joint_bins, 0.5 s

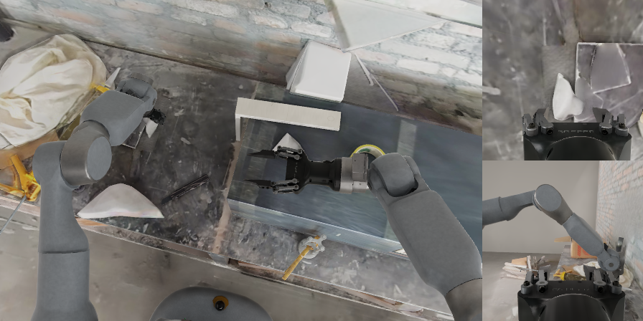R joints -115 -44 64 96 106 19 -63, 435 -34 449, -9 98 -17, 100 9 -1, 55. L joints 144 75 -36 -58 22 -36 3, 648 346 31, 17 14 -98, 7 99 15, 74. Camera 177 -73 1327, 29 7 -95, 22 -97 0

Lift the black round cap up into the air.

128 128 128 128 128 128 128 141 132 128 128 132 128 129 127 186
